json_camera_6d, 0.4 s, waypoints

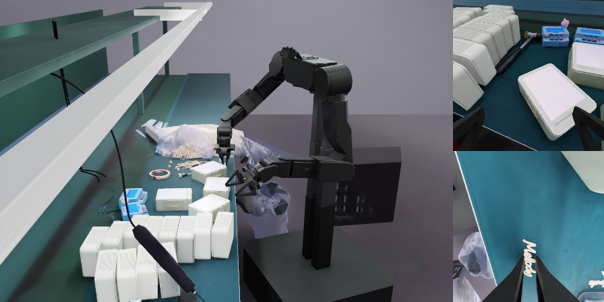R -9 61 2247, 0 94 34, -100 -2 5, 13. L 24 145 1702, -85 49 -18, -36 -29 89, 99. Camera 840, 0 -94 -34
{"right": {"position": [-0.009, 0.061, 2.247], "rotation": [-0.057, 0.337, -0.940, -0.998, -0.019, 0.054], "gripper": 0.013}, "left": {"position": [0.024, 0.145, 1.702], "rotation": [-0.381, -0.821, -0.425, -0.356, -0.294, 0.887], "gripper": 0.099}}

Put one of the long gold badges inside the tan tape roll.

{"right": {"position": [-0.019, 0.024, 2.228], "rotation": [-0.211, 0.297, -0.931, -0.977, -0.085, 0.194], "gripper": 0.000}, "left": {"position": [0.024, 0.146, 1.703], "rotation": [-0.381, -0.821, -0.424, -0.356, -0.294, 0.887], "gripper": 0.099}}
